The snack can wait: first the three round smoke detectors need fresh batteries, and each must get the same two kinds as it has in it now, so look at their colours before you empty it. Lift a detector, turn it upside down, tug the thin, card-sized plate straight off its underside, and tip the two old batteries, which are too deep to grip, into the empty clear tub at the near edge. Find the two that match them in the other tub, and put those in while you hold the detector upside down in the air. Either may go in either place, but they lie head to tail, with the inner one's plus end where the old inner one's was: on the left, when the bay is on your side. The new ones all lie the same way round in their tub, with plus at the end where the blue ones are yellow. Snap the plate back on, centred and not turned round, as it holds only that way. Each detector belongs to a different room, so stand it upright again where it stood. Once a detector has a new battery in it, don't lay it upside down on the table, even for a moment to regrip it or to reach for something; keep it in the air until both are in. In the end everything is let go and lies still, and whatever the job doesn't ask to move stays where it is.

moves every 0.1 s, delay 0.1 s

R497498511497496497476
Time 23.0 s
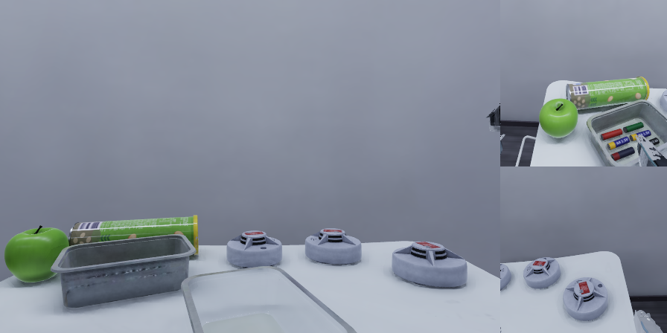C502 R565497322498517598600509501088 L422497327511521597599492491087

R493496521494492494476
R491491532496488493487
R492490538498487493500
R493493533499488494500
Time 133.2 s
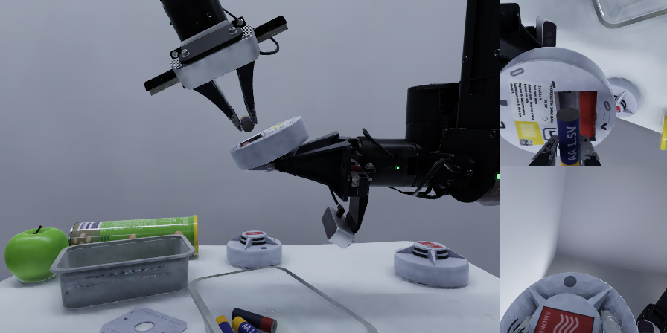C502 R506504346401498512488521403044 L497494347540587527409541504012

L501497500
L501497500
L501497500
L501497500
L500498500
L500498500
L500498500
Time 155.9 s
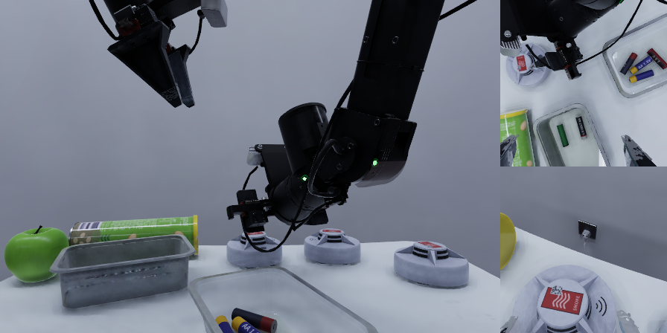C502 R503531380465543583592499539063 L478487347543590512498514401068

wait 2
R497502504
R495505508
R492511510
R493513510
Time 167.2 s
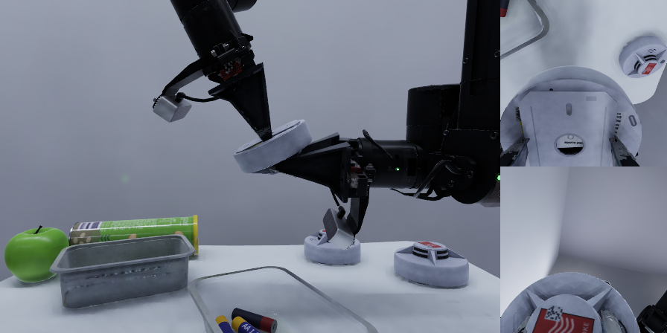C502 R506505347401498514486520403044 L505497346545588514503483598051

R500500498 L500499499
L499497498
L496491497
L493485496
L481479497
R502503500 L470474498
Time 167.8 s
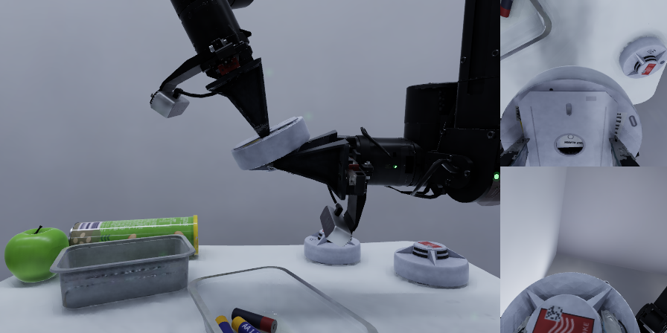C502 R505503346401497512488522403044 L504495346544589514502484599051

R504507501 L454478502
R505509503496502499490 L441484508502499504490
R502506503498502499490 L451510500499498509490
R500503501 L464530489496499513490
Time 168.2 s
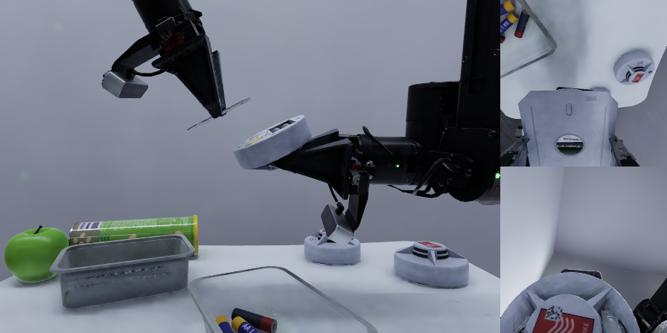C502 R506504346401497511489522403044 L489491347544589512502486599051

R500502501 L471544480494498518490
L472549479495497521490
L472548477496498521490
L471545478496497521490
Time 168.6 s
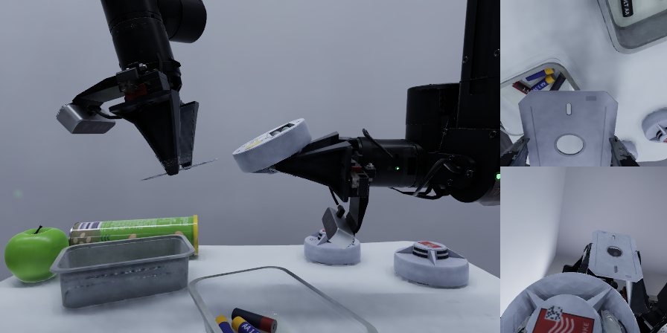C502 R506504346401498512488521403044 L479509337524597503504496600051

L471544481498498519490
L473547483499499517490
L481550493501499511490
L490550502502499506490
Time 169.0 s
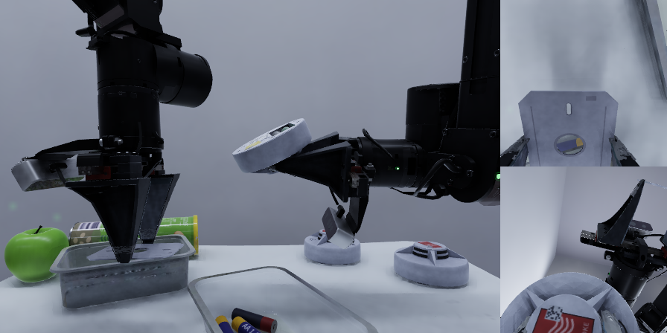C502 R506504346401498512488521403044 L470529328502600497504503600051

L495541507503499502490
L496532508503499501490
L496518507503499501490
L495509506503499502490
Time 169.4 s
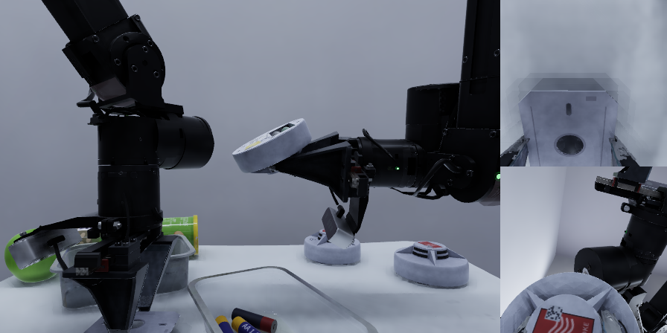C502 R506504346401498512488521403044 L470546327501600497504503600051

L494501505502499502490
L494499504502499503490
L493497504501499503490
L493497504501500503490
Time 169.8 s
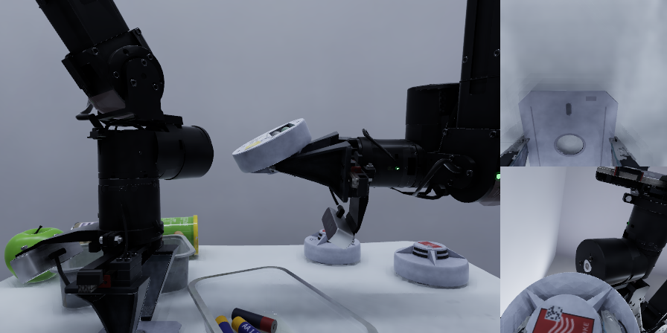C502 R506504346401498512488521403044 L470548328502600498503502600051

L493497504501500503518
L494497503501500503518
L495497502501500502515
L497498502
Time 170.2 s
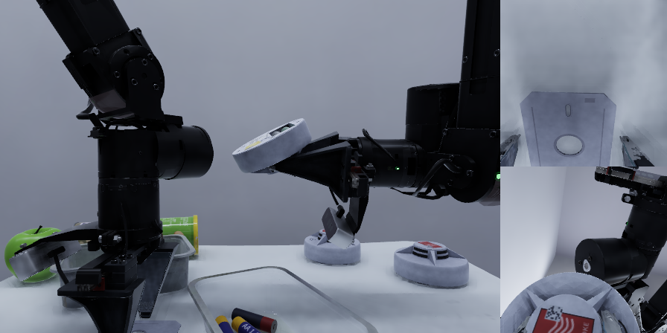C502 R506504346401498512488521403044 L469548328500600499503501600067

L498498501
L499498501
hold
hold
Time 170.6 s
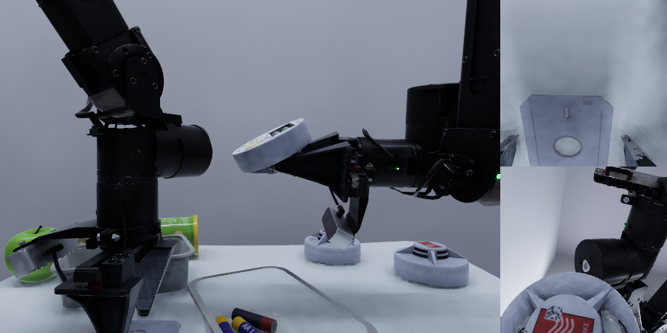C502 R506504346401498512488521403044 L468548328499600499503501600068

hold
R502505491496505494490 L500489500
R503510482493509487490 L500479500
R504518473490514479490 L501462501500501500460
R507525467487518473490 L500451501499502500460
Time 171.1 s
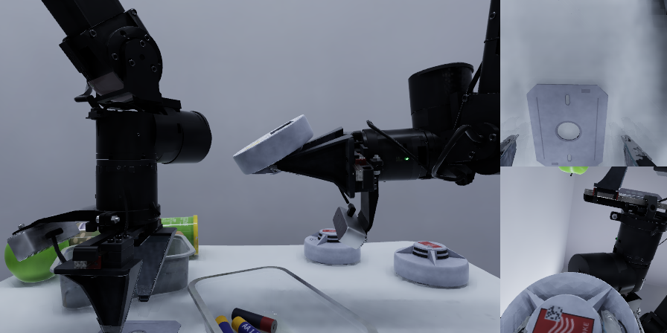C502 R506505341403509521481517403044 L468542329500600500503500600061

R509529461485519469490 L500459505498516500465
R510531458483521468490 L500474508497529501484
R512532457482522467490 L500489511495541500494
R514531458481523468490 L501496514495547499500
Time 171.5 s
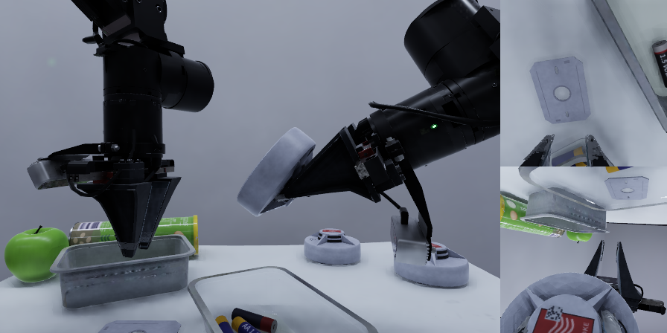C502 R508512326421548539462512408044 L469527333500600499527501596020

R515527464480521468490 L501499515495550497500
R514523469480518469490 L502499516495551496500
R512513481479512471490 L501499516496551496500
R511509489477507472490 L500500515496551495500
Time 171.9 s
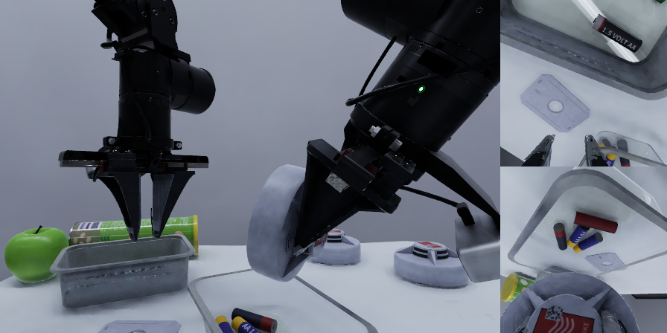C502 R510520313456582537448510415044 L469526339500600493577504563020

R510505493476503473490 L499500515496551494500
R510505490475501473490 L499500516496551494500
R512504489475501472490 L498500515497551493500
R513503488475501472490 L498501515497550492500
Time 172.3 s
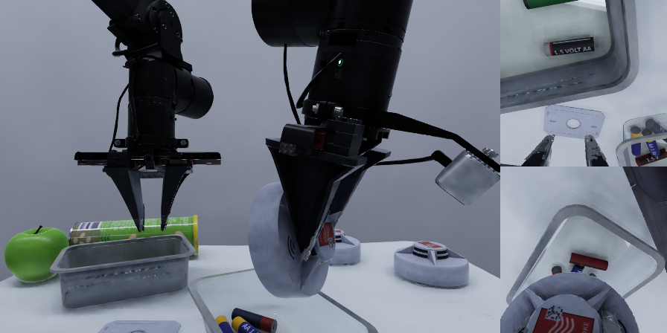C502 R511521312487598512447503415044 L468525346501599488600499506020

R512502489478501476490 L497501515497550491500
R512501489482501480490 L497501515498550490500
R511500490489501488490 L496501514498550490500
R509500492494501493490 L496502514498550489500
